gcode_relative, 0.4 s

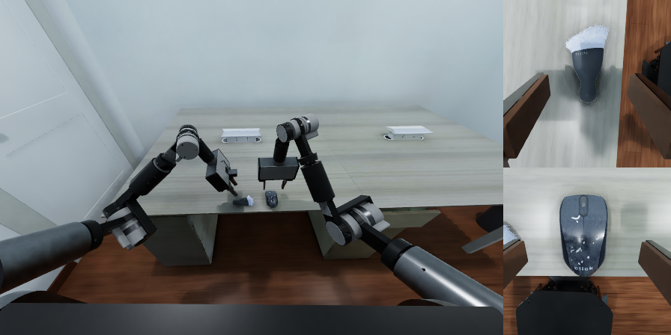R 602 -92 100, 17 1 -98, 4 -100 0, 74. L 586 72 106, 4 -42 -90, -99 -11 0, 51. Base. Head 0 42. Camera 131 -1 625, 75 0 -66, 1 -100 0

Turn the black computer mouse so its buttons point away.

M2
